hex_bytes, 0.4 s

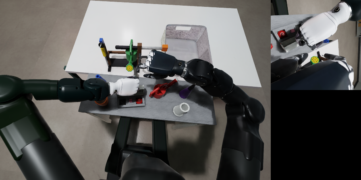R 21 432 246, -65 76 3, -74 -63 24, 35, tips -15 79 174, -17 136 183, -23 96 122, -42 99 120, -60 102 115. L -21 553 250, 12 75 65, 97 4 -22, 27, tips -4 98 168, -6 145 179, 4 105 117, 24 109 118, 42 111 116. Camera 717, -1 93 36, 100 1 0

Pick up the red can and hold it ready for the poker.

80080080080080080091E8008008008008008008008008008008008008008008006C1A908A97B378B84AA23800800800800800800800800800800800800800800800
